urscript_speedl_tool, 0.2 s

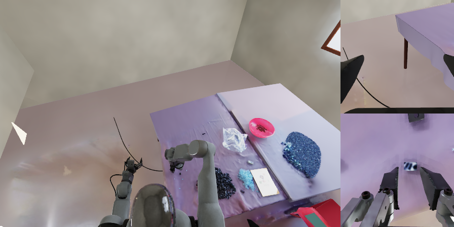R 5 1328 563, 0 100 0, -26 0 -97, 29. L -303 1176 615, 9 29 95, 100 2 -10, 98. Camera 1348, -1 73 68, 100 2 0

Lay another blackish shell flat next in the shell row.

speedl(in_tool([0.004, 0.004, 0.015, 0.00, 0.00, -0.01]), a=5) # right
rq_move(184) # right
speedl(in_tool([0.000, 0.000, 0.000, 0.00, 0.00, 0.00]), a=5) # left
rq_move(0) # left
